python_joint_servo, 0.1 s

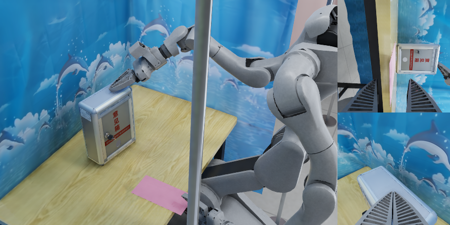R joints -53 8 -21 -95 -24 -66 43, 689 116 302, 59 58 -55, 70 -71 1, 0. L joints 123 2 -16 -65 -73 22 -65, 277 242 6, 97 -24 -5, 6 0 100, 65. Camera -222 1163 1206, 42 -68 -60, -85 -53 0
right.servo_j([-0.931, 0.140, -0.361, -1.663, -0.417, -1.148, 0.757])
right.gripper.move(0.000)
left.servo_j([2.146, 0.040, -0.283, -1.140, -1.266, 0.383, -1.129])
left.gripper.move(0.065)

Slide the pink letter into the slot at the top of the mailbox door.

right.servo_j([-0.932, 0.138, -0.365, -1.655, -0.418, -1.165, 0.763])
left.servo_j([2.137, 0.041, -0.281, -1.130, -1.265, 0.381, -1.137])
left.gripper.move(0.054)
